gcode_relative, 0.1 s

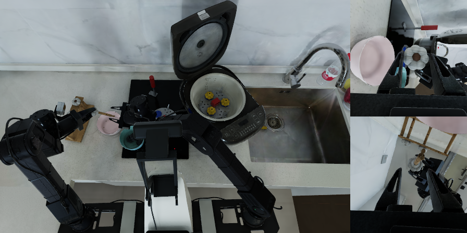R 361 217 356, 32 89 -32, -92 20 -34, 40. L 373 305 356, 64 -71 -29, 8 -32 94, 38. Camera 20 -43 1116, 39 0 -92, -3 -100 -1

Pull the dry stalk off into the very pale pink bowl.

T1 G91 G1 X0.0 Y0.0 Z0.0 A0.0 B0.0 C0.0 S39.8
T2 G91 G1 X0.0 Y0.0 Z0.0 A0.0 B0.0 C0.0 S0.0
